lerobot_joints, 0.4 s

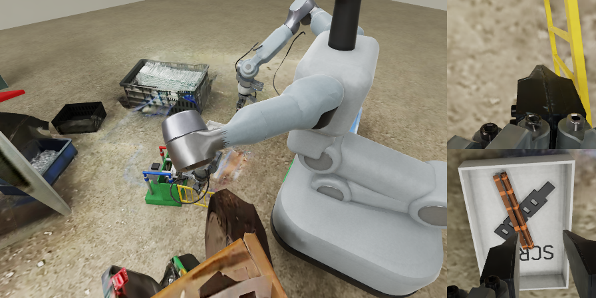R joints 31 37 -102 103 -46 26 -39, 432 -264 239, 17 2 -99, -11 99 0, 28. L joints -33 -33 116 -110 -134 8 -37, 354 296 191, 17 1 -98, 6 -100 0, 0. Camera -36 773 1090, 34 -62 -71, -88 -48 0
{"right_j1.pos": 31.3, "right_j2.pos": 37.3, "right_j3.pos": -101.7, "right_j4.pos": 102.6, "right_j5.pos": -45.5, "right_j6.pos": 25.7, "right_j7.pos": -38.7, "right_grip.pos": 28, "left_j1.pos": -32.8, "left_j2.pos": -33.1, "left_j3.pos": 116.1, "left_j4.pos": -110.0, "left_j5.pos": -133.7, "left_j6.pos": 8.1, "left_j7.pos": -36.9, "left_grip.pos": 0}

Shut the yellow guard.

{"right_j1.pos": 31.3, "right_j2.pos": 37.3, "right_j3.pos": -101.7, "right_j4.pos": 102.6, "right_j5.pos": -45.5, "right_j6.pos": 25.7, "right_j7.pos": -38.7, "right_grip.pos": 27, "left_j1.pos": -29.9, "left_j2.pos": -37.3, "left_j3.pos": 114.0, "left_j4.pos": -108.8, "left_j5.pos": -136.1, "left_j6.pos": 5.5, "left_j7.pos": -37.9, "left_grip.pos": 0}
